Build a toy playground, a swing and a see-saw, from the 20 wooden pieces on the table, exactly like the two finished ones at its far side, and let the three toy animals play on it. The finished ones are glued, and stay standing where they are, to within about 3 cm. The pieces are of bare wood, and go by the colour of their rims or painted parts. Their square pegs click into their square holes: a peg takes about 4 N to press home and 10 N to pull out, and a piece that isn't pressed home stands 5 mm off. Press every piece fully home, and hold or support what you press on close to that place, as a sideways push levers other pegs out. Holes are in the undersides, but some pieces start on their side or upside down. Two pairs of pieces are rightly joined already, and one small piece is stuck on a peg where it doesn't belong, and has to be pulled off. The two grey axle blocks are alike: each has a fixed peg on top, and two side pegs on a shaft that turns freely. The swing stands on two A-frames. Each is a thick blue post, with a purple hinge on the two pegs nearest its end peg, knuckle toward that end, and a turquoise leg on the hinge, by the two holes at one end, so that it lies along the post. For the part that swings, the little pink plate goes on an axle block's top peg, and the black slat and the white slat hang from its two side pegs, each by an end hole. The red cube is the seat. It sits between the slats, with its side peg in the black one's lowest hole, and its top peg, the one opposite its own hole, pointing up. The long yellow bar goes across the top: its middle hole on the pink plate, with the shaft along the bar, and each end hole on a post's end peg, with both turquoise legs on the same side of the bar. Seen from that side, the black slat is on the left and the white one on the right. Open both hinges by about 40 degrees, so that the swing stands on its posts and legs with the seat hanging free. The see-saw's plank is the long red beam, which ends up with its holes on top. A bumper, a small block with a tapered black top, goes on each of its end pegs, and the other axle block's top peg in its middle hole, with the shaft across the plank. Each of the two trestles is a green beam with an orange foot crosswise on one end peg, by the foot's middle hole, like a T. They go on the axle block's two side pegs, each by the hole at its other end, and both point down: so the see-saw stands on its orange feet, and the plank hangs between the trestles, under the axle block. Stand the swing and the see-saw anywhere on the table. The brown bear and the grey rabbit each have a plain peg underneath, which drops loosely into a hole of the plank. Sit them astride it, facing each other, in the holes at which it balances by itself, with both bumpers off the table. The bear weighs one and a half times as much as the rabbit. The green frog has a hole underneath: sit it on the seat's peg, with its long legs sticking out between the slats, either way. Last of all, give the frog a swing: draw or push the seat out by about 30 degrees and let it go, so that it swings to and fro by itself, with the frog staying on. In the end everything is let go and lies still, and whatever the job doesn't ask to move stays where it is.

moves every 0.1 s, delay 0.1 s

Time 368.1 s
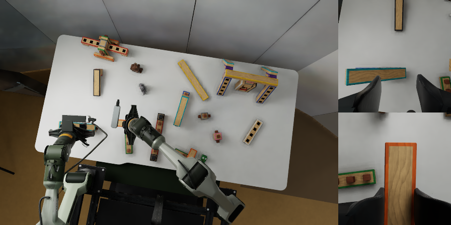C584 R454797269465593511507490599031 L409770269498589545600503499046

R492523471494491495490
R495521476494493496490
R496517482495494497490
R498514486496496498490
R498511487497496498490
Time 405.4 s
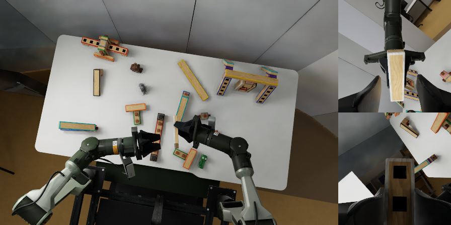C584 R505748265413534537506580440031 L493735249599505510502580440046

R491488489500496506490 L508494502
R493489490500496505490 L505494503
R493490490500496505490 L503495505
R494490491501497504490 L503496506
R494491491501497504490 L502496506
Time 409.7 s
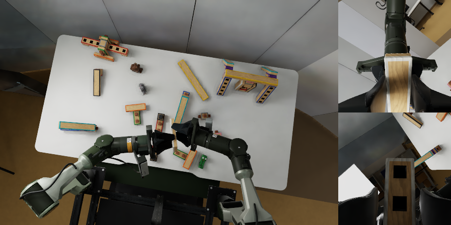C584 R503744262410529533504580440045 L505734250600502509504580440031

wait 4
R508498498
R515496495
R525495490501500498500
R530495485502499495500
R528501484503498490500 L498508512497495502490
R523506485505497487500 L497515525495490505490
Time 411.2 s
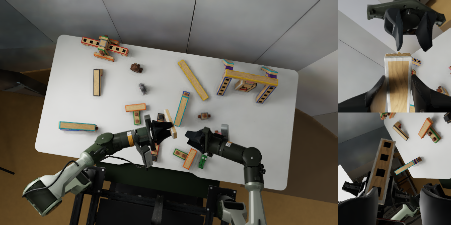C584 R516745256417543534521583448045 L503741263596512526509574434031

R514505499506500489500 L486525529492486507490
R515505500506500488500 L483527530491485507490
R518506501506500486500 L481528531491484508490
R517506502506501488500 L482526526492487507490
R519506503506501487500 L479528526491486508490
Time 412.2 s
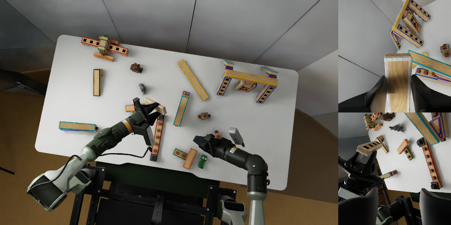C584 R527751252432562538548578459045 L489761285573540555525560424031

R521505503506501486500 L475526517490487507490
R524506503506501485500 L473527516489486507490
R521504503505502487500 L477522513491488506490
R524504503505502486500 L474524512490487506490
R526505502505502485500 L471526511488486507490
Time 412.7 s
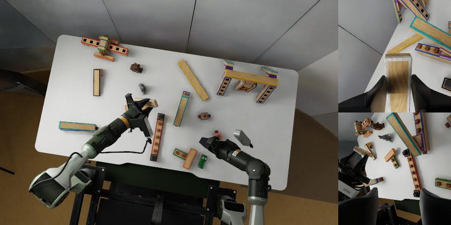C584 R533753252441570540560571463045 L481771291560553560533552421031

R523504503505502488500 L476521509490489506490
R525504502505502487500 L474523507489488506490
R527505501505502485500 L471525505487486506490
R523505501504502487500 L477520503490489505490
R525507500503502486500 L474523500488488505490
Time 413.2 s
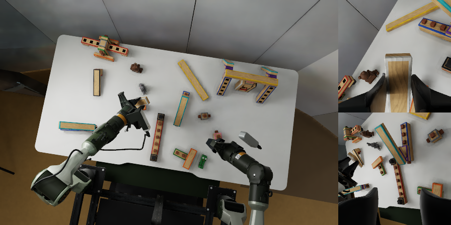C584 R541755251453576544570563467045 L470781293545567560542543420031

R528508498503502485500 L472526498486487506490
R524506499502501487500 L477521499489489504490
R526507498502501486500 L475523495487489505490
R529508497503501484500 L473525492486488506490
R525505498503502487500 L478520492488491505490
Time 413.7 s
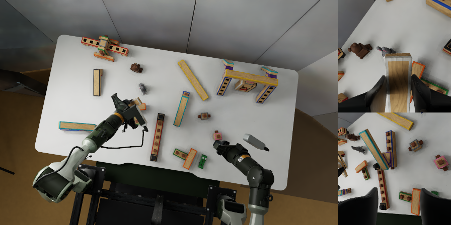C584 R550758249468583546581549468045 L460791292529580552553531421031

R527506497502502486500 L476522489486490506490
R530507495502501485500 L475524486485489506490
R525506497502501488500 L479520488488492505490
R527506495501501486500 L478521484486491505490
R529506494501501485500 L476524479484490505490
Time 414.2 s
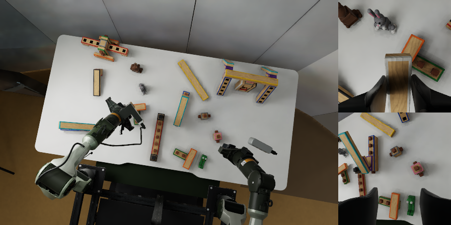C584 R558761246480586546588537469045 L452799287518590540562521424031

R525505495501502487500 L480520482486492505490
R527506494501501486500 L480522478485492505490
R529506493501501485500 L478524473483492506490
R524504495501501487500 L481520477486493505490
R524504494500501487500 L481520474485494506490
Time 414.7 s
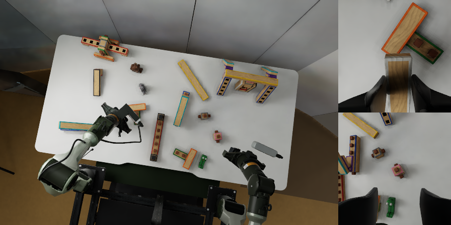C584 R566764242495589546593521469045 L445808280508597522570510429031

R523504494500501488500 L482520472484494505490
R523504494500501488500 L482520471484494505490
R518502496501501491500 L485514478488496504490
R515500498501501493500 L488514482491497504490
R512499499501501494500 L490515485493498503490
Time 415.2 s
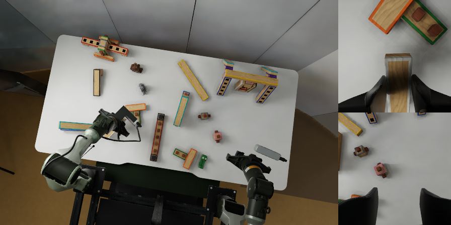C584 R572766239505590544595510470045 L441813273504600508574503433031

R512500500501500494500 L490516486494498503490
R511500500501501495500 L491514487494499502490
R510500500501501495500 L492512490496499502490
R510499500501501495500 L493511491497499502490
R509499500502501495500 L493511492497499502490
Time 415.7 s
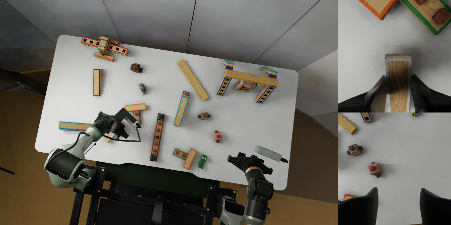C584 R574767238509590543595505470045 L439818269501600501576500435031

R509499501502501496500 L493511492497499502490
R508499501502501497500 L494509493497499501490
R507498502501501497500 L495506494
R506498502502501497500 L495504495
R505498502 L495503495
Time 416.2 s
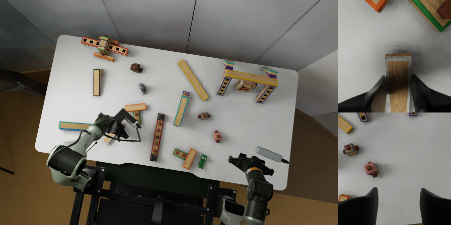C584 R576767238511590543595503470045 L439820268500600499577499436031

R505498503 L495503495
R505498503 L495503495
R504498503 L496502497
R502498502 L497501499
hold
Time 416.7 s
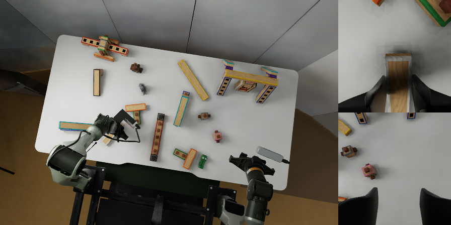C584 R577766238513589544595501470045 L438821267500600498577499436031

hold
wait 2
L500503500
L500506500
L501508500
L501506500
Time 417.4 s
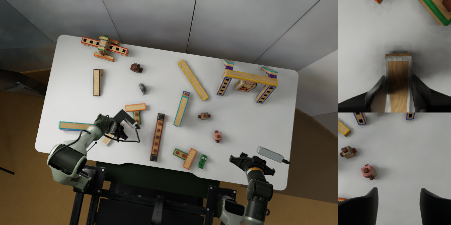C584 R577766238513589544595501469045 L438822267500600498577499436031

L501504500
hold
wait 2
R490498512503496503500 L501501500501501500516
R481497524506493506500 L501501500501500500516
R480496526507493506500 L500501500501500500514
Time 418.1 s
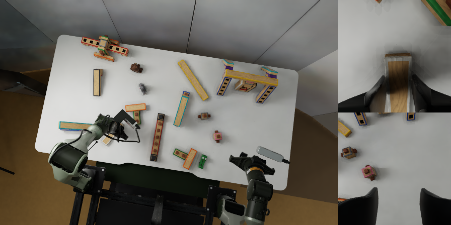C584 R575765240511587548596503472045 L437823267500600498577499436045

R475496529508492507500
R472496531508492508500
R468495534509491509500
R476496525507494507500
R476495525507495507500 L500493500
